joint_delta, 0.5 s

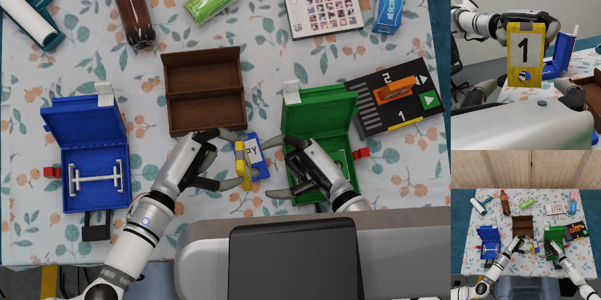R joints -5 -104 47 -102 -76 10 15, 347 -94 146, -2 100 0, 97 2 -22, 77, tips -8 57 129, -8 151 137, -14 92 79, -32 91 75, -51 96 71. L joints -26 -105 -32 -110 47 46 14, 358 -39 195, -6 -99 -14, 99 -4 -14, 54, tips -3 61 136, -3 135 144, 8 87 85, 26 89 81, 44 95 78. Camera 203 -7 1102, 19 -1 -98, -8 -100 0

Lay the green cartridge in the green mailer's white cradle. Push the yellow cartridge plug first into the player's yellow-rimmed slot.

R556492430486602604408503t500500500i500500500 L500500500500500500500454t500500500i500500500r500500500
